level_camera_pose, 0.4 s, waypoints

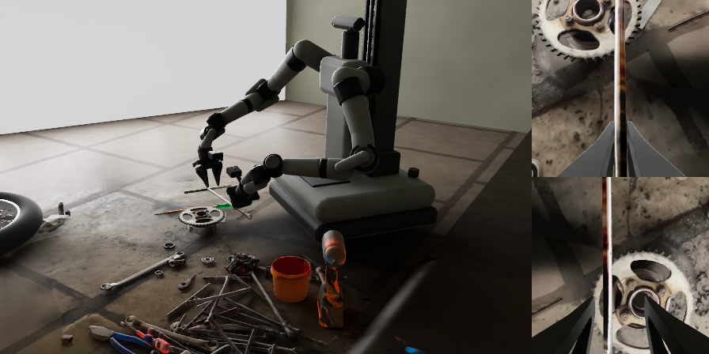R -198 707 1862, 23 87 -43, -87 -2 -49, 39. L -104 739 1724, -32 77 55, 87 0 50, 9. Camera 887, 0 34 94, 100 0 0
R451677716523587457413498451039 L474685681468577555587500550009

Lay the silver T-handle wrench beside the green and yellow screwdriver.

R456686711524587457413499450034 L474685681469577555586500550000
